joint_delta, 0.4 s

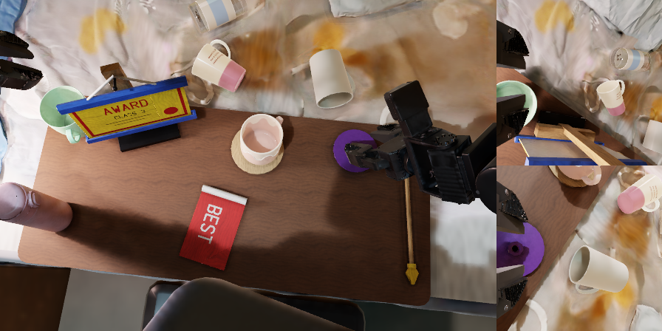R joints -31 -54 43 -114 -72 59 -19, 444 -178 145, 43 30 -85, 57 -82 0, 39. L joints 55 108 30 -80 61 10 -48, 487 447 255, 31 -44 -84, -82 -58 0, 32. Camera 164 24 925, 26 3 -97, 10 -99 0

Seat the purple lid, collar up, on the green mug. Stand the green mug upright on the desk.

R500500500500500500500501 L574524506533524451535499
